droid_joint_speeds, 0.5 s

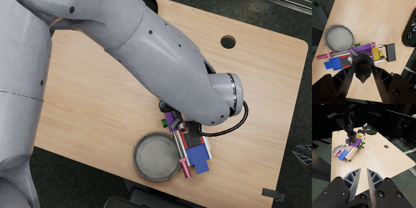R joints -16 1 -29 -104 48 -13 34, 302 -250 202, 31 70 -64, 92 -40 1, 14. L joints -11 -81 42 -107 50 -43 -39, 323 19 178, 15 11 -98, 90 41 18, 39. Camera 93 23 937, 27 9 -96, 33 -95 0

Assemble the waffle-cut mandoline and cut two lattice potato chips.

[0.00, 0.00, 0.00, 0.00, 0.00, 0.00, 0.00, 0.82, -0.09, 0.01, -0.04, -0.07, -0.09, -0.03, -0.03, 0.52]
